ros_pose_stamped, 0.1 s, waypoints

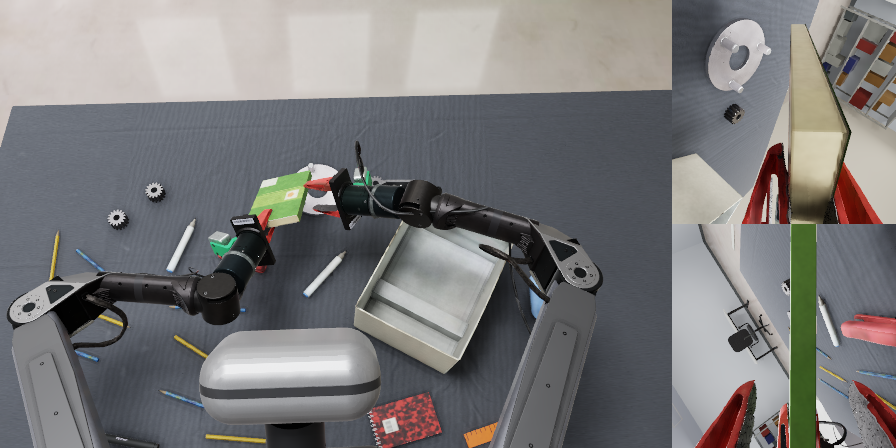R 551 -23 224, 36 80 -48, -53 -25 -81, 51. L 511 63 222, 84 -29 -46, 54 25 81, 15. Camera 27 -46 1208, 43 -2 -90, -5 -100 0
right_pose: {position: {x: 0.5508, y: -0.0234, z: 0.2238}, orientation: {x: -0.790, y: 0.340, z: -0.008, w: 0.510}}
right_gripper: {position: 0.0507}
left_pose: {position: {x: 0.5113, y: 0.0634, z: 0.2217}, orientation: {x: 0.579, y: 0.631, z: 0.204, w: 0.476}}
left_gripper: {position: 0.0151}

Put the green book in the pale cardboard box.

right_pose: {position: {x: 0.5531, y: -0.0157, z: 0.2202}, orientation: {x: -0.792, y: 0.338, z: -0.010, w: 0.509}}
right_gripper: {position: 0.0497}
left_pose: {position: {x: 0.5109, y: 0.0626, z: 0.2219}, orientation: {x: 0.581, y: 0.630, z: 0.206, w: 0.472}}
left_gripper: {position: 0.0000}
